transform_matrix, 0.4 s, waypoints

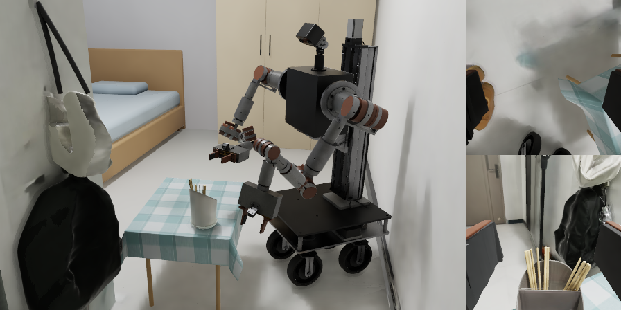R 471 62 288, 83 56 4, 56 -83 2, 60. L 460 444 160, 24 0 -97, 60 -78 15, 72. Camera 988 1678 923, -32 -88 -34, -94 34 0
right matrix: -0.044 0.563 0.825 0.471 -0.010 -0.826 0.563 0.062 0.999 0.017 0.042 0.288; gripper: 0.060
left matrix: 0.758 0.604 0.244 0.460 0.623 -0.782 0.001 0.444 0.192 0.152 -0.970 0.160; gripper: 0.072

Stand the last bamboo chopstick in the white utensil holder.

right matrix: -0.045 0.571 0.820 0.470 -0.008 -0.821 0.571 0.060 0.999 0.019 0.041 0.288; gripper: 0.059
left matrix: 0.759 0.604 0.244 0.460 0.623 -0.783 0.000 0.444 0.191 0.152 -0.970 0.160
